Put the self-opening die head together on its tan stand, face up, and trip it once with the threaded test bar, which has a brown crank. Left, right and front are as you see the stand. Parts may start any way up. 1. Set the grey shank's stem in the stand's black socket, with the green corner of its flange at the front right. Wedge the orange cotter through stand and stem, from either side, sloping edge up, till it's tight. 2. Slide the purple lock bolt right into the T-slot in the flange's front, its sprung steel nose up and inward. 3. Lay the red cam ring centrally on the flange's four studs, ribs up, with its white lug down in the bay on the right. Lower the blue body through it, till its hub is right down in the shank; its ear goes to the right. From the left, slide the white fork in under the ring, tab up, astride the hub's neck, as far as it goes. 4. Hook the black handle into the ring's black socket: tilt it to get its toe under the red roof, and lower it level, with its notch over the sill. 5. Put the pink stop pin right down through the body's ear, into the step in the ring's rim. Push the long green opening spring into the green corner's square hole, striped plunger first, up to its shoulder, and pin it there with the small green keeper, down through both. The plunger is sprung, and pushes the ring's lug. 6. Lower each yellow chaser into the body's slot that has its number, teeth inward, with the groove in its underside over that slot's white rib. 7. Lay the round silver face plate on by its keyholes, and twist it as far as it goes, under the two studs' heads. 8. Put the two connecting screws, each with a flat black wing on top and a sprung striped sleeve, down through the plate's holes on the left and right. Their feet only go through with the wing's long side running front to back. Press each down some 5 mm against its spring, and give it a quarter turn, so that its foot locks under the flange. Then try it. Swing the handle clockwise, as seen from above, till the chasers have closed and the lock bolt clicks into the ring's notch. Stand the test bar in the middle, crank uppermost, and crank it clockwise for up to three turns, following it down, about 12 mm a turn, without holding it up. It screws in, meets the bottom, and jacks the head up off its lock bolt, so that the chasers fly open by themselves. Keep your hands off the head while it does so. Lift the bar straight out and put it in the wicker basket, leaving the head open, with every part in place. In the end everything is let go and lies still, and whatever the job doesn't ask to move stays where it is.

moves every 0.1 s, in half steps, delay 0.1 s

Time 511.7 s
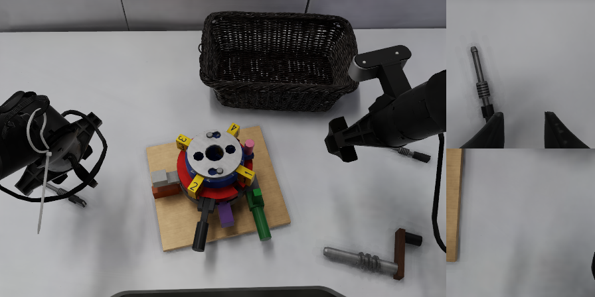C561 R554632329486592536595503530099 L437652329477592531561489578024

R536498490507502498500 L456538492488480511500
R528498490507500498500 L461532492491482510500
R522496493507498498500 L467528492492486509500
R517496493507496498500 L471520493493490507500
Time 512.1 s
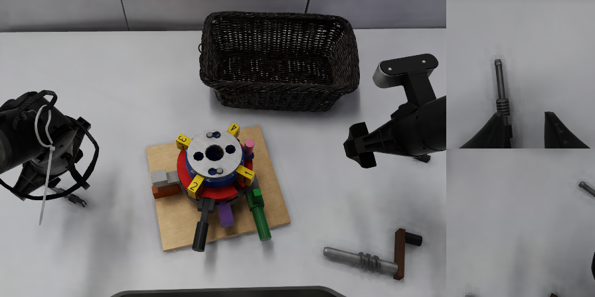C561 R559632327488592537597503525099 L432656328471593524554495584024

R510496498507494498500 L475518491493492507500
R503496500504492498500 L478518491493492507500
R501496501504492498500 L477518490493492507500
R501496501504492498500 L477520490492490506500
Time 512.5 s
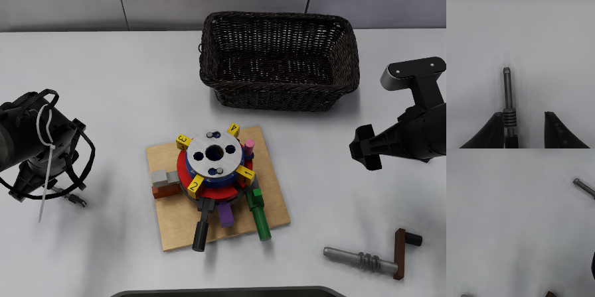C561 R560632326488592538597503524099 L430658328469593522551497586024

R501496501504492498500 L477518490492490506500
R501496501504492498500 L480516490495494506500
R500496500504492498500 L485510492496496504500
R500496500504492498500 L490508493496498504500
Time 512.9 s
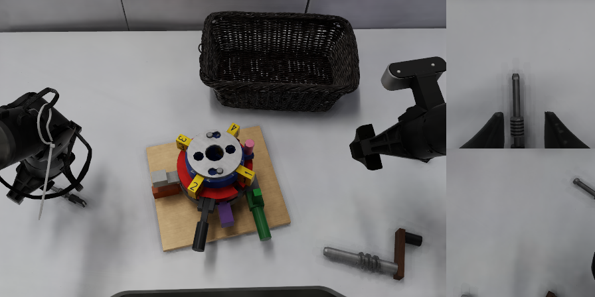C561 R560632326488592538597503524099 L428659328468593519548499588024

R500496500506492497500 L491508492496498504500
R500496500506492497500 L493508493496498504500
R499496501504492498500 L493508493496498504500
R499494501504492498500 L491508492
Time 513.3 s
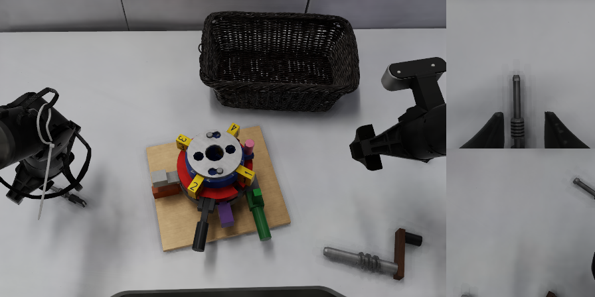C561 R560632326488592538597503524099 L428660328468593519548499588024

R499494501504492498500 L493506493
R499494501503492497500 L493506493
R500494500504492498500 L493506493
R500494500504492498500 L493506493
R499496501504492496500 L493506493
R499494501506492497500 L493506493
R501494501504492498500 L496504496
R501496501503492497500 L497502497
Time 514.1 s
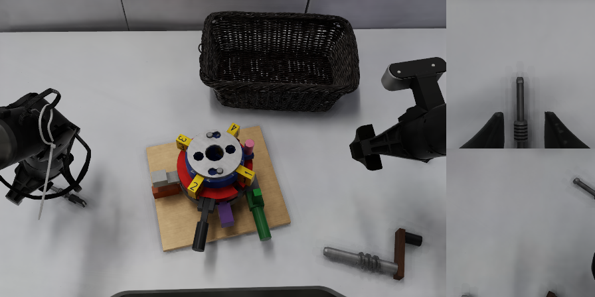C561 R560632326488592538597503524099 L427660327466592518547500588024

R499494501504492498500 L498502496
R500494500506492497500 L498502496
R499494501504492498500 L498502496
R499496501503490497500
R499496501504490498500
R500494500506492497500 L498502496
R500494500503492497500
R501496501503492497500
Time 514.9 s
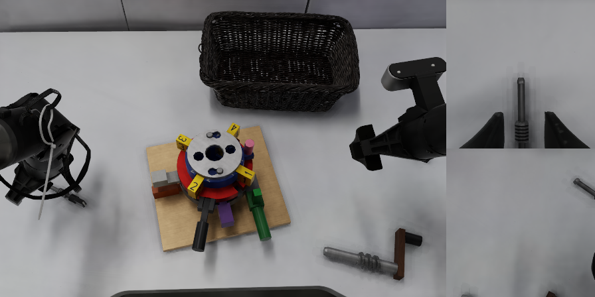C561 R560632326488592538597503524099 L427660327466592518547501588024

R499496501504492498500
R499496501504492498500
R501496501503492497500
R501496501503492497500
R499494501504492498500
R500496500504492498500 L497520503
R501496501504492496500 L496538504501498499500
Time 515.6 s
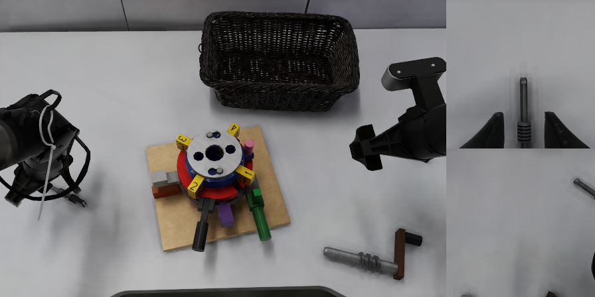C561 R560632326488592538597503524099 L426662326465592516547502588024

R501496501503492497500 L497538506
R499496501504492498500 L499538510
R499494501504492498500 L498532511
R501496501503492497500 L495532509503498500500
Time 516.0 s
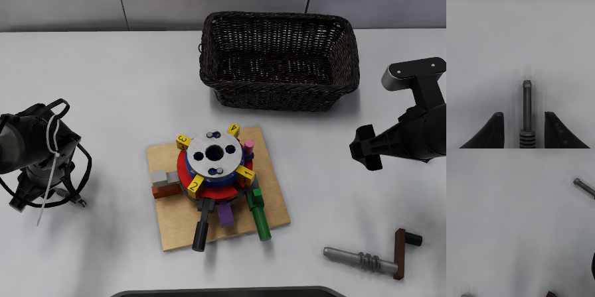C561 R560632326488592538597503524099 L425667327465592516546502589024

R501496501503492497500 L496524507
R500496500503492497500 L498520509
R500496500504492498500 L498518509
R501496501504492498500 L498518509
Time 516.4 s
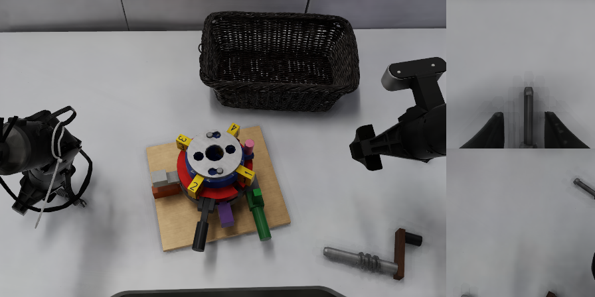C561 R560632326488592538597503524099 L425670327464592516545502589024

R501496501504492496500 L498520509
R501496501504492496500 L496520507
R499496501503492497500 L496516507
R500496500504492498500 L499510507
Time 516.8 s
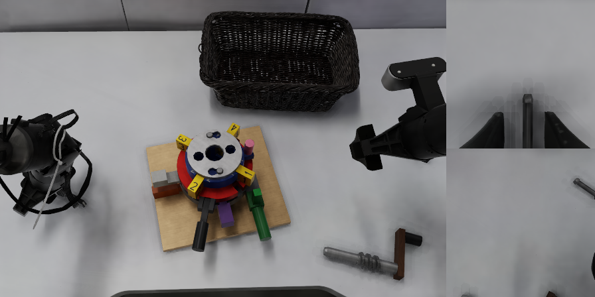C561 R560632326488592538597503524099 L423673327464592516545502589024

R501494501504492498500 L503506506
R499494501503492497500 L503504506
R499496501504492496500 L503502506
R499496501504492496500 L503502506
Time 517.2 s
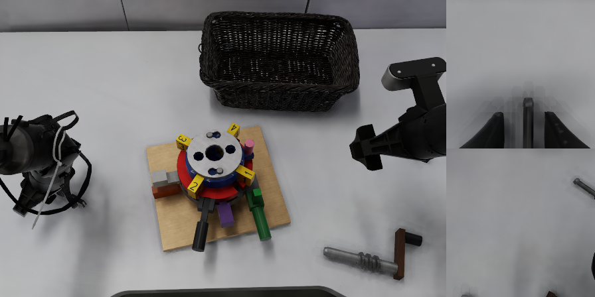C561 R560632326488592538597503524099 L423673328464592516545502589024

R501496501504492498500 L503502506
R501494501504492498500 L503502506
R501496501503490497500 L503502506
R499496501504490496500 L503502503
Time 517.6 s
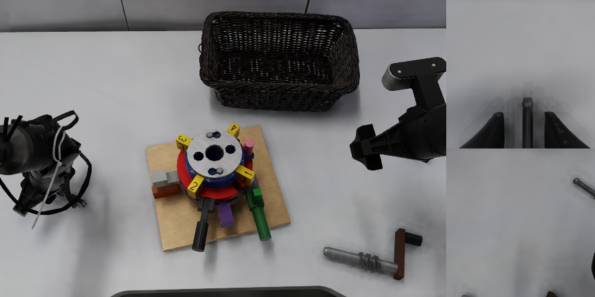C561 R560632326488592538597503524099 L423673328464592517545501589024

R499496501504492496500
R499494501504492498500
R501496501504492498500
R501496501503492497500
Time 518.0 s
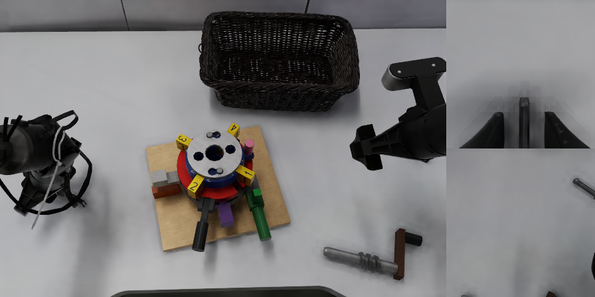C561 R560632326488592538597503524099 L424673328465592517546501589024

R486484506504496498460 L500500500499500499476
R474472514506500503460 L500500500500500500476
R454454521506508508460 L500488500500500500488
R445446523505512510460 L500476500500500500495
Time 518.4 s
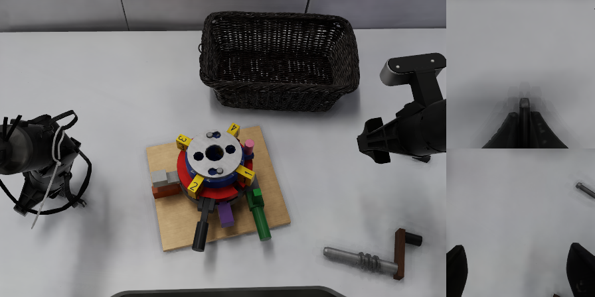C561 R557629328486590541598506520053 L424673328465592517545501589006

R457458518503508506471 L500476500500500500495
R451454515503510508487 L503448503500504500495
R440446516503514511500 L508426510501508501495
R423434514505520515500 L514412521503524506495
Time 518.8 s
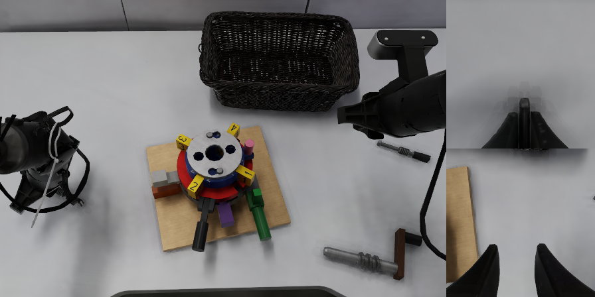C561 R547621331484588544599513510024 L423668328465592518548501588006

R419430513505522518500 L518412527505536510495
R418430504504522520500 L523418531508546512495
R419430500504524522500 L523420534509548514495
R419428494503524524500 L523420534509548517495
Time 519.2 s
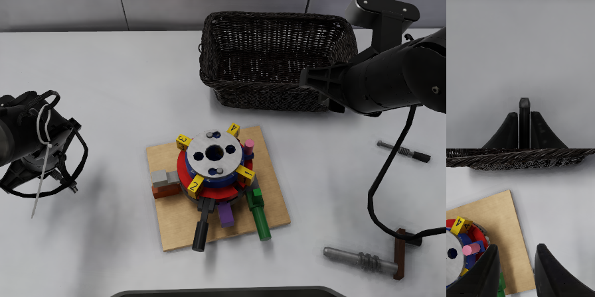C561 R533609333480585549596526494024 L426656333466590528565501576006

R419428489501524525500 L523416534509550519495
R421434486501524525500 L523416531509550519495
R426440484501522525500 L523418529508550521495
R435466495501518520500 L523424526507548522495
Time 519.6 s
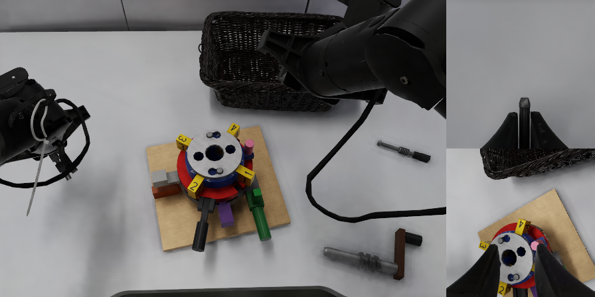C561 R519598331474581553588543478024 L430645338467585540583506556006

R442488507502512515500 L522428523507548525495
R461516522503506506500 L522436520504546525495
R475530531 L522440517503546527495
R486520525506494497500 L523446516503546527495
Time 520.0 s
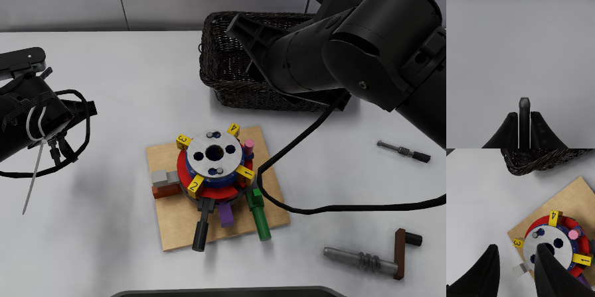C561 R511599332472579555582549470024 L433637341468581550593516533006

R494512516504492496500 L523448516501546528495
R500504508505492494500 L525454514500544530495
R502502504505492494500 L525456514500544530495
R502502504504492496500 L525462511497544530495
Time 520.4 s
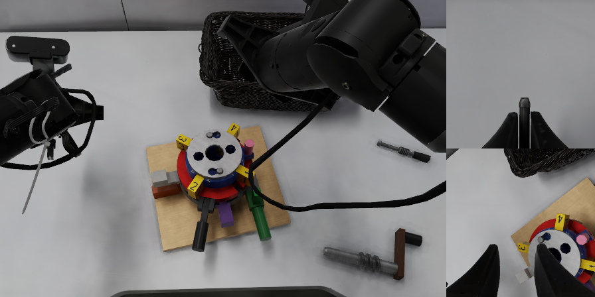C561 R510600334472579555582550470024 L437633343469577556595532508006

R502500504504492496500 L525464511497542530495
R502500504505492494500 L527468511497542530495
R500500503505492494500 L527472511496542531495
R500500503504492496500 L527478511496542531495
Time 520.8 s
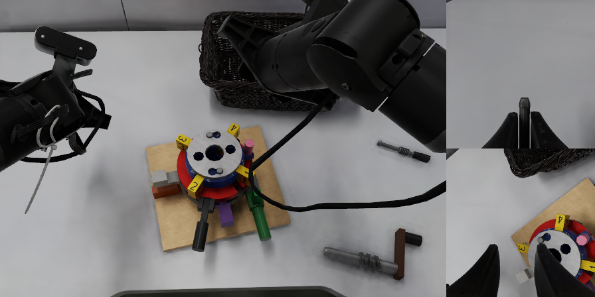C561 R510600334472579555582550470024 L440630344471574560588546485006

R500500503504492496500 L526482510495540533495
R500500503505492494500 L527486509495540533495
R500500503505492494500 L529488510495540533495
R500500503504492496500 L530488508493540534495
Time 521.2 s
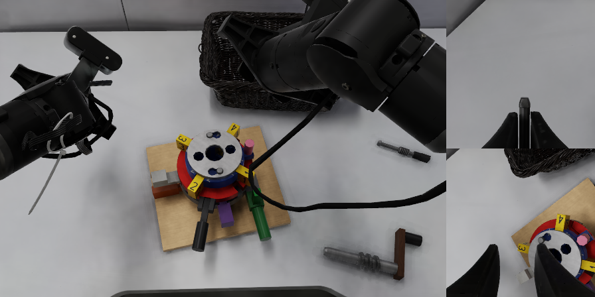C561 R510600334472579555582550471024 L444629345473572563573559464006

R502500504504492496500 L532488510493540534495
R502500504505492494500 L532486510493540534495
R501500501504492493500 L530486508495540533495
R501500501503492494500 L530486508495538533495
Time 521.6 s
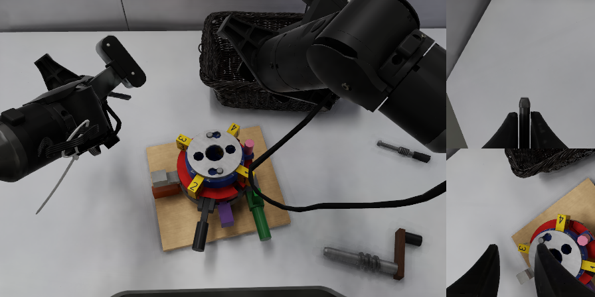C561 R510600334472579555581550471024 L449629346474571566551568447006

R503500503503492494500 L532488507496538534495
R501500501504492493500 L533488508495538536495
R501500501505492494500 L532488507495538536495
R501500501503492494500 L532486507495538536495
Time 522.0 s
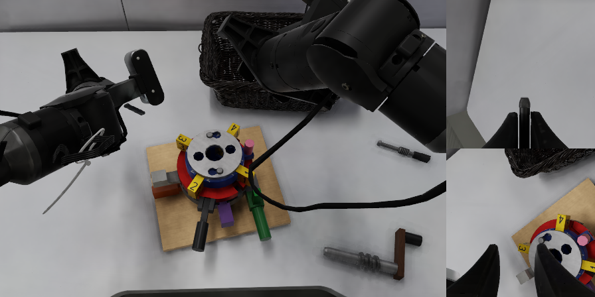C561 R510600334472579555582550471024 L454629347476569568522572434006

R503500503503492494500 L530486506496538534495
R503500503505492494500 L531486504498538536495
R501500501505492494500 L533486505498538536495
R500500503503492494500 L534486504496538537495
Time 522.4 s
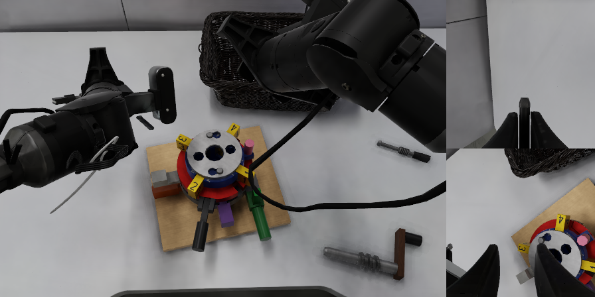C561 R510601334472579555582550471024 L459629347478567571494571430006

R500498503504492496500 L534486504496538537495
R500498503505492494500 L534486504496538537495
R500498503505492494500 L533486503499536537495
R500498503504492496500 L533486503499536537494
